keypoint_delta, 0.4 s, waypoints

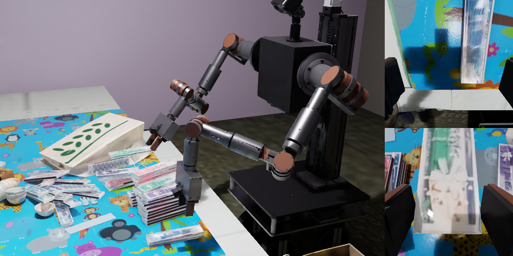R -182 756 1845, -58 77 -27, -42 0 91, 50. L -23 790 1364, -9 100 -4, -32 0 95, 72. Camera 946, 0 34 94, 100 0 0

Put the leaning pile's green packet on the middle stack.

R595475385518503493509502464 L500500500501500496498500504
